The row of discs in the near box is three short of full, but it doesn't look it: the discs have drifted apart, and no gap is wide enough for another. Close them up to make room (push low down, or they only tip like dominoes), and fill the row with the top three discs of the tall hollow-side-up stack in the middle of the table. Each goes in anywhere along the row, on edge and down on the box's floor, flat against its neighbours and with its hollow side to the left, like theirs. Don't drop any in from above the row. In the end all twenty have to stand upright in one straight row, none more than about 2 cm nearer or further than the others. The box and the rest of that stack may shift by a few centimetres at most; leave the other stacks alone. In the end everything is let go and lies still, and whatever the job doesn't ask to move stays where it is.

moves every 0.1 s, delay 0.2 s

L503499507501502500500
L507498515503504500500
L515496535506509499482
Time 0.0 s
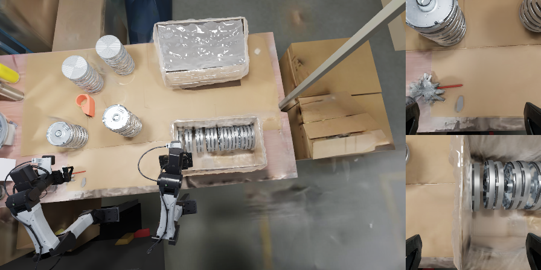C579 R474754275494587549600502509098 L338754258496588547600501507098

L522493551510512498482
L529490563512516497475
L534487567513518496484
L537484569514519496477
L538485569515520496484
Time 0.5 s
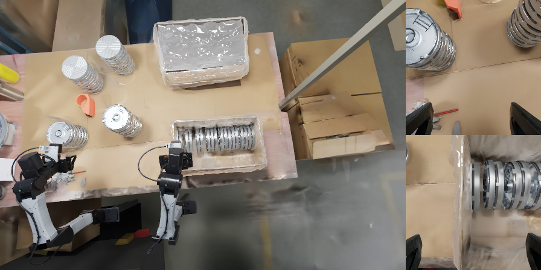C579 R474754275494587549600502509098 L344754276503584555600501494069

L539485568515521495476
L539485568514522495484
L540484568514522496477
L541484568515523496484
L540489563514522496482
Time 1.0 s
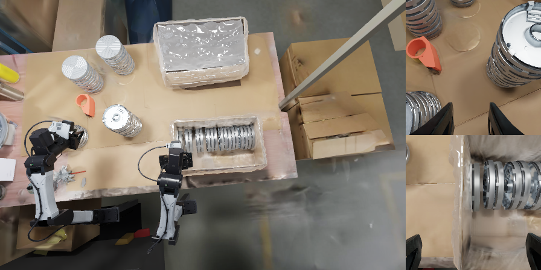C579 R474754275494587549600502509098 L356752306519573566596501471030

L538493558512522496489
L533507540507519496495
L528520525503516496500
L521517511501512496496
L517512506501510496500
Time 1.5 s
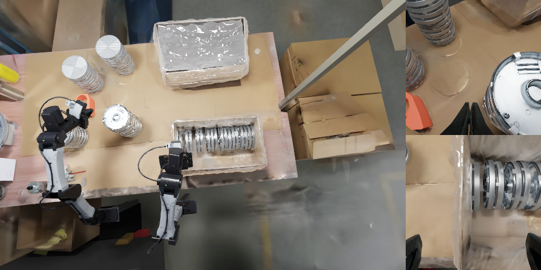C579 R474754275494587549600502509098 L368754331537564567587502451003

L513509503500507497500
L511508502499506497500
L509506501499504498500
L509504501500504498500
L508502501500504498500
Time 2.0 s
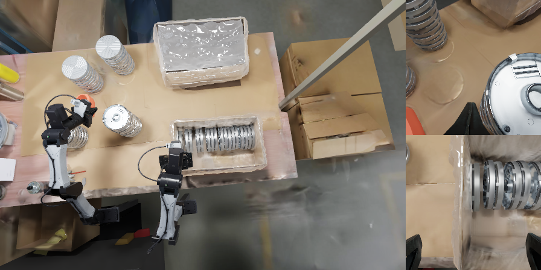C579 R474754275494587549600502509098 L370757333542563565584501445000

L508503500500504498500
L508502501500504498500
L508502500500503498500
L508502501500503498500
L508502500500503498500
L508501500500503498500
L507501500500503498500
L507501500500503498500
L507501500500503498500
L507501500500503498500
L507501501500503498500
L507501501500503498500
L505501501
L504499501
L503498500
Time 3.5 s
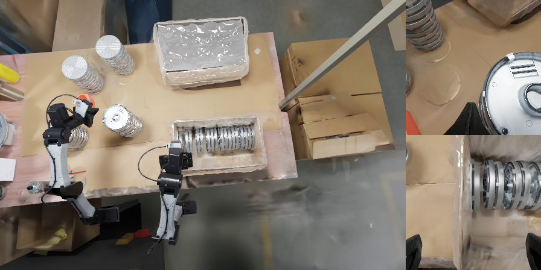C579 R474754275494587549600502509098 L372759333544563564582500443000

L503498501
L503498501
L503498501
L503498501
L503498501
L503497500
L503497500
L503497500
R494500501502502503500 L503502504
R489499502503504506500 L504506507502501499500
R475498504507509515494 L505514512503501498500
R461495505511513522494 L506524513501502498500
R449493503513517529491 L505522509500501498500
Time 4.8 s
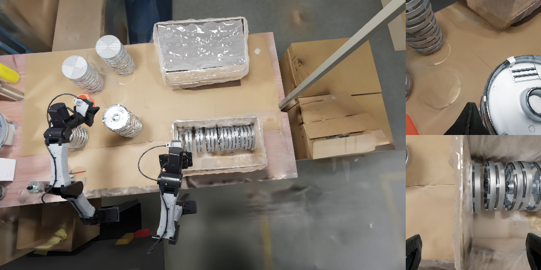C579 R473755277493586550600504507097 L372760335545561565582501443000

R446493502512520533494 L505517508501501497500
R446495502511522536492 L509514500500506497500
R449497502509523537494 L513507491499510497500
R452498502508524537492 L517500487501514498500
R456498504508525537495 L518500485501515498500
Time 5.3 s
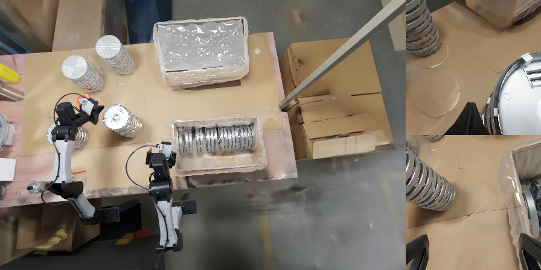C579 R451752282475567570593537498084 L374767338548559565580501440000

R460499505508527536492 L519500485502516498500
R463499506507528536494 L520500484501516498500
R467502508507527535493 L521500483501516498500
R470505510508527535495 L522498483502516497500
R474519512506523535500 L523497484503515497500
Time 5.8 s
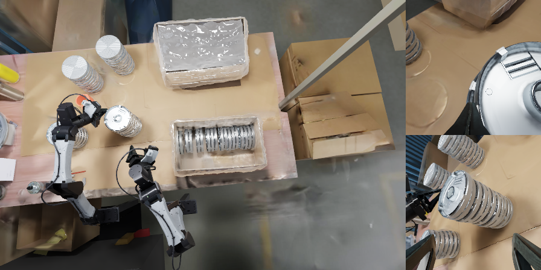C579 R426751284465539585564576492072 L379768334559558556570500428000

R476531512505520535500 L523498483502515497500
R480542511504515534500 L518498486501511497500
R479548510504510532500 L513496490501508498500
R485543515501507523500 L505493495499501499500
R489535519499505514500 L499490498498496500500
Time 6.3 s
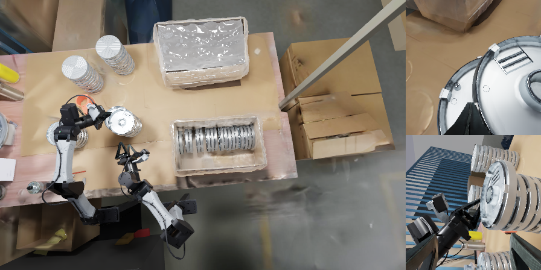C579 R410757289470506595517599499068 L385768330567556548558500419000

R495517517499503508500 L491482502498489502500
R498508514499502504500 L484475506497482504500
R501500509500502503500 L476468507497475505500
R501494506501501503500 L470465508497471506500
R501491505501501503500 L470471506497472505500
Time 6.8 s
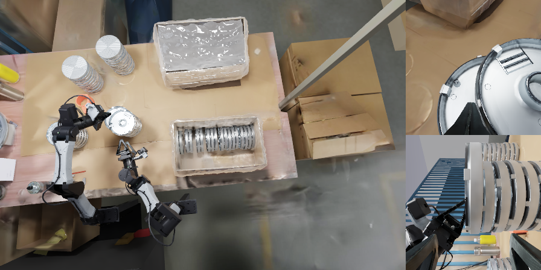C579 R405769294473502596503600498068 L383765329562560551565498424000

R501490504501501503500 L472472506499474504500
R501490504501501503500 L480486504498481502500
R501490504502501503500 L487492503499487501500
R501490504502501502500 L492496503500492501500
R501490504 L495496501500495501500
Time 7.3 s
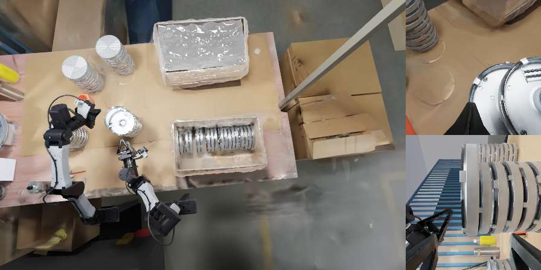C579 R405770294473502596502600498068 L375756330544564563582499443000

R501490504 L496495501501496501500
R500490504 L497495501501497500500
R500490504 L497495501501497500500
R500491504 L497495500501497500500
R500490504 L497495500501497500500
R500491504 L497496500
R500491504 L497496500
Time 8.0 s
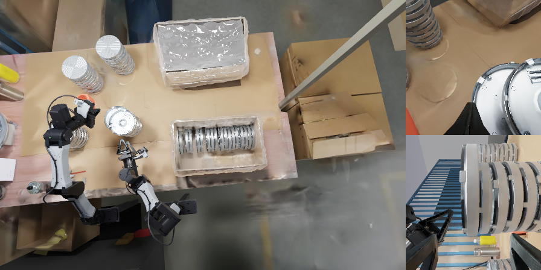C579 R405770294473502596502600498068 L375756331542565564584499446000

R500491504 L497496500
R500491504 L497495500
R500491504 L497495500
R500490504 L497495500
R501492503 L497495500
R501495502 L497495500
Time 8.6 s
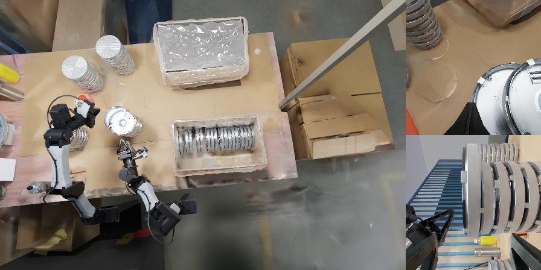C579 R405769295473502596501600499068 L375756331542565564584499446000

R501497501 L497495500
R500497501 L497495500
R500497501 L497495500
R501498506 L497495500
R502498512 L497495500
R501500518500500501494 L497495499
R499500521500499501494 L498495499
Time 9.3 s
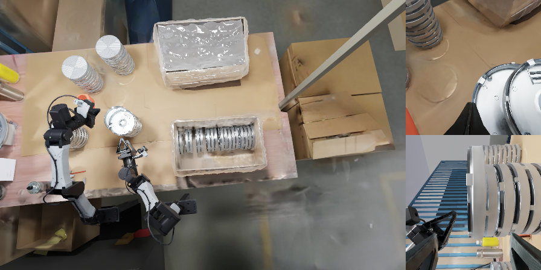C579 R406768296474501597501600499068 L374756331541565564584499446000

R496499518500498501492 L498495499
R494498515500498501495 L499495499
R494497510 L499495499
R495497507 L499495499
R497498503500499501484 L499495499
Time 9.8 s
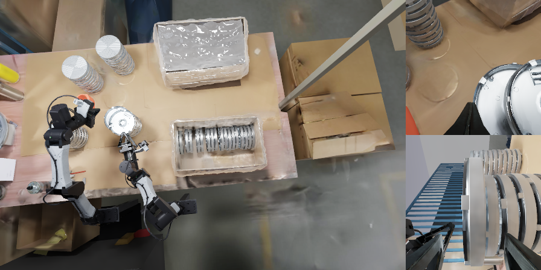C579 R406769303475501597501600499058 L374756331541565564585499447000

R498498502500499501484 L499495499
R498499501500499501492 L499495498
L499495498
L499495498
R499499501 L499495498
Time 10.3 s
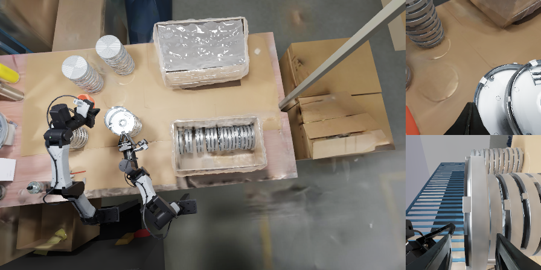C579 R405769305475501597501600499043 L374756331540565564585499448000

R499499501500499501460 L499495498
R499499501500499501460 L499495498
R499499500500499501479 L499495498
R499499500500499500479 L499495498
R499499500500499500479 L500495498
L499495498
L500495498
L500494498
L500494498
L500494498
L500494498
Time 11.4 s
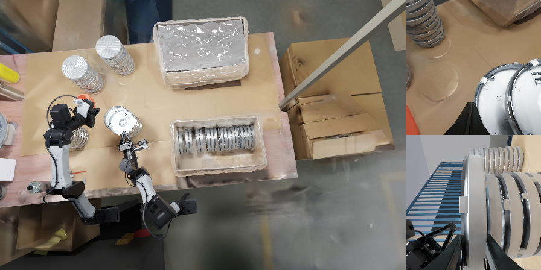C579 R405769305474501597500600499022 L374757331540565564585499448000

L500494498
L500494498
L500494498
L500494498
L500494498
L500494498
L500494498
L500495498
L500495498
L500496498
L500496499
L500497499
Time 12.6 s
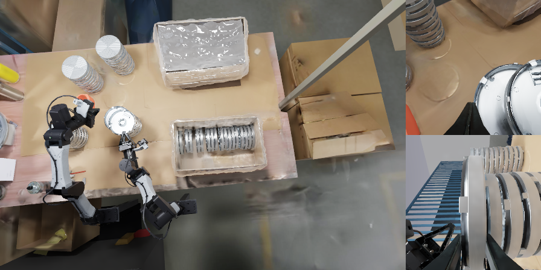C579 R405769305474501596500600499022 L374756331540565565585499448000

L500497499
L500497499
L500497499
L500497499
L500497499
L500497499
L500497499
L500497499
L500497499
R500492499 L500497499
R500485497 L500497499
R506469494500501497490 L500497499
R513455492500501495490 L500497499
R528438489499501486490 L500497499
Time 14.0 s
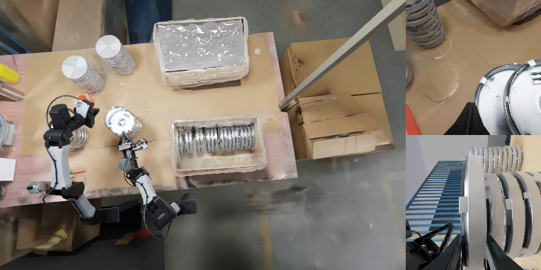C579 R405768305473504596502600496022 L374756331540565565585499448000

R540425488499501479490 L500497499
R555422487499500475490 L500497499
R561428486499499473490 L500498499
R565447483496495471490 L500500500500501500500
R566461482494493469490 L499503501
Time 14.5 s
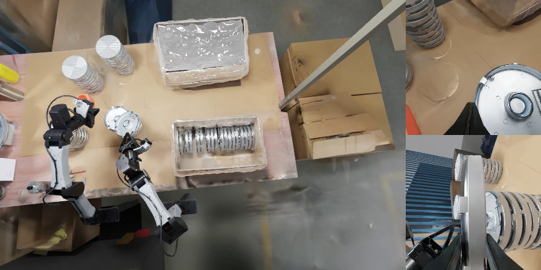C579 R418751299476528593531593480022 L374756331540565565585499448000

R566470481493490468490 L499508502500503501500
R563472481493488467490 L499512503500504501500
R558474482494485466490 L499516503499505501500
R554477484495483465490 L499516502499506500500
R549486488494481463490 L500513502500507500500
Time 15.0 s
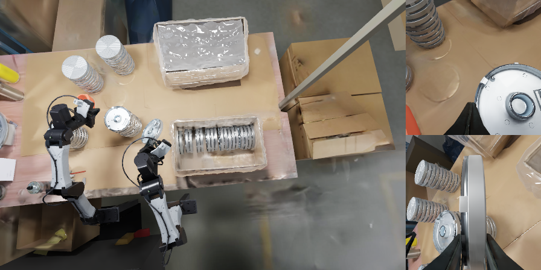C579 R449741290488555583566567465022 L374757331540565564585500447000

R547495491493480462490 L500513501499506499500
R543500493493478461490 L499510501500505499500
R541501493494477461490 L498509502499504499500
R539502492494475461490 L497507501
R539504491493475461490 L497505501
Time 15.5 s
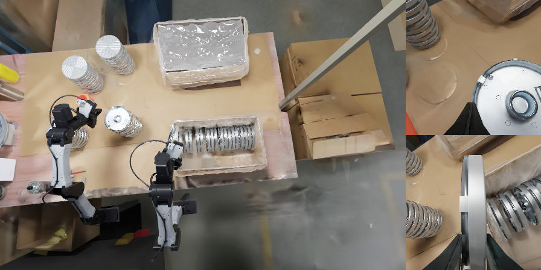C579 R470738282499569573593528474022 L375760332543565563582500443000

R539509492493477460490 L496504503
R540513493492479459490 L496504503
R541526495492486458490 L496504503
R544537495492493457490 L496504503
R535538501492499466490 L496505503
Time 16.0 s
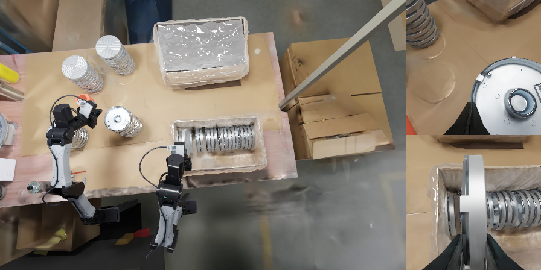C579 R484740279512572568598483501022 L375760331543566562582500443000

R527534506491502474490 L496505503
R519526513493504483490 L496505503
R513524516494504488490 L496505503
R510521514495504492490 L496505503
R508519510495504493490 L496505503
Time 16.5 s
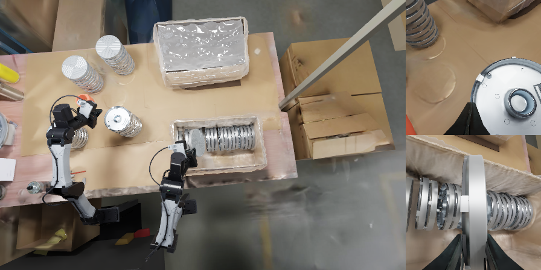C579 R493751282532568566588452507022 L375760331543566562582500443000

R507513505497504495490 L496505503
R507510502498503495490 L496505503
R507509501498503496490 L496505503
R506509500498503496490 L496505503
R506508500498503497490 L496505503
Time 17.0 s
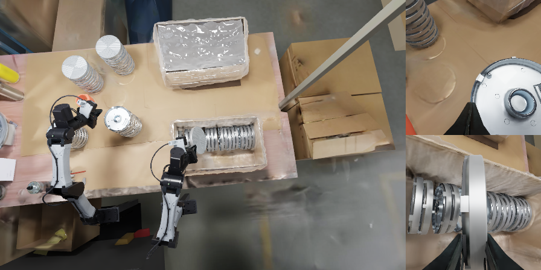C579 R493755285535568564586449508022 L375760331543566562582500443000

R506508500498503497490 L496505503
R506508500498503497490 L497505503
R506508500498503497490 L497505503
R506508500498503497490 L497506503
R505507501498503497490 L498506503
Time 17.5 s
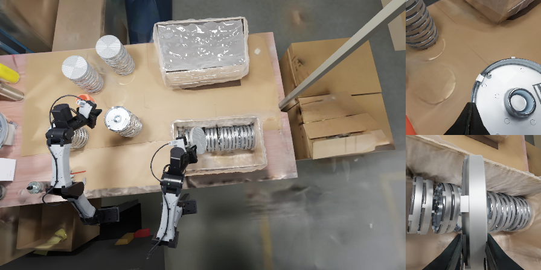C579 R493755285535569564586449507022 L375760331544565562581500442000

R503504501499502498490 L498507503
R502502501 L498507503
L498507503
L498507503
L497507503
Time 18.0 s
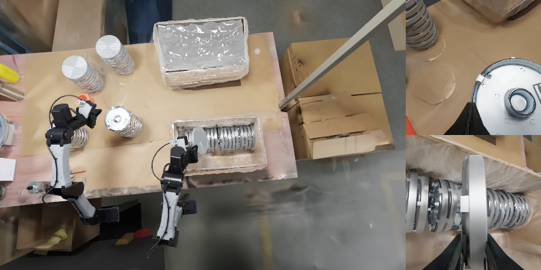C579 R495756286538569562585447506022 L375760331544565562581500442000

R500505502 L498507503
R499509503 L498507503
R498515505499500500490 L498507503
R498519506 L498507503
R498520507498501500490 L498507503
R497521507 L498507503
R498517506 L498508503
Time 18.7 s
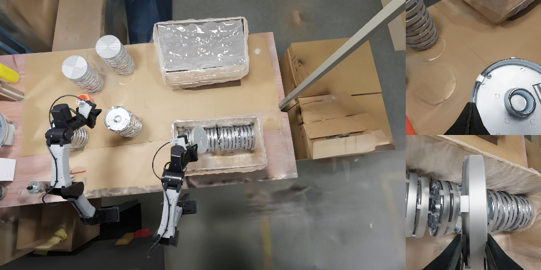C579 R495761288539568562584446507022 L375759331544565562581500442000

R499512504 L499507502
R500506502 L500505501
R500502501 L500505501
L500505501
L500505501
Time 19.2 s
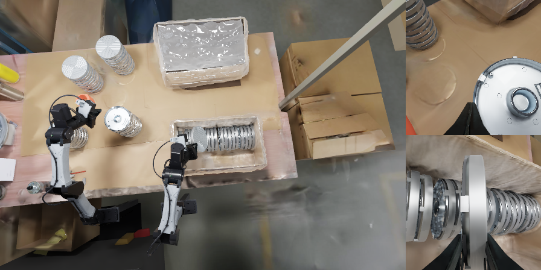C579 R494767290539569561584446508022 L374760332545565562581500441000

L500505501
L500505501
L500505501
L500505501
L500505501
L500505501
L500505501
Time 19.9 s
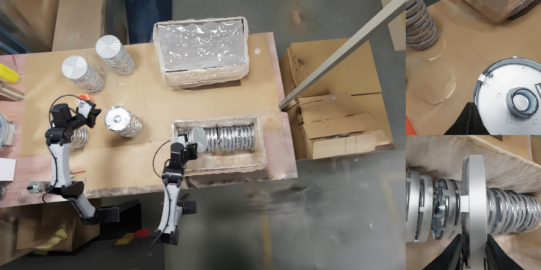C579 R494767290539569560584447507022 L374760332545565562581500441000

L500505501
L500505501
R497503501 L500505501
R495506502499501500490 L500504501
R492509504 L500505501
R491511504498502500490 L500504501
R495511504497502504490 L500503501
R501510503497502508490 L500503501
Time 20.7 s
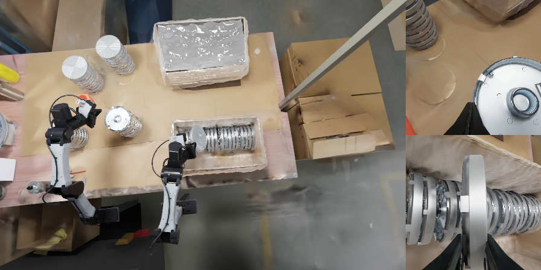C579 R492768291540569560584446507022 L374760332545565561581500441000

R510505502498501514490 L500503501
R514500503499500520490
R517495505501499523490
R514492509503498524490
R513503508502497524490
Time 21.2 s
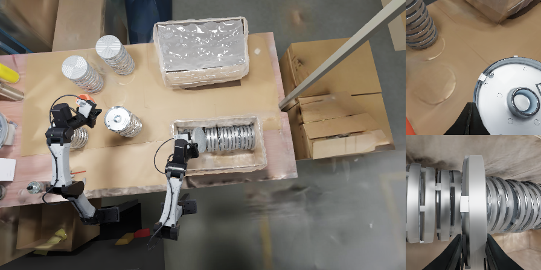C579 R495775291533578553591458506022 L374761332545565561581500441000

R512514509501496523490
R510522508500495522490
R509524508500495521490
R506524507501495517490
R504525507502495514490
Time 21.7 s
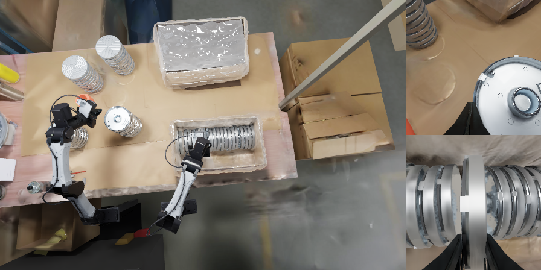C579 R504783292511586549599485503022 L374761332545566561581499441000

R497519505503495513490
R491516501501495514490
R483507500503494515490
R475500501504493517490
R467498502505492521490
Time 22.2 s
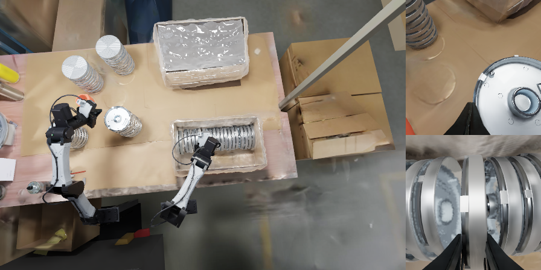C579 R507792294499587549600499504022 L374761332545566561581499441000

R463496502505492524490
R457494502506491527490
R453491503506491529490
R454491503506492528490
R455489503506492528490
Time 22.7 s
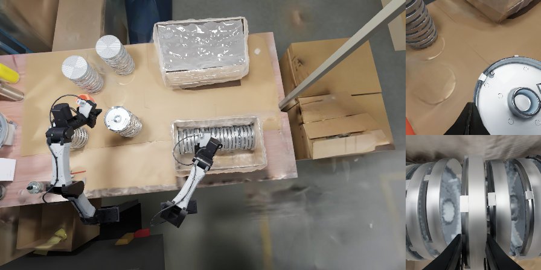C579 R505792294491585551600508505022 L374761332545565561581499441000

R456490503506492526490
R458490503505492525490
R469494501504493517490
R477497501502493511490
R489501500500495504490
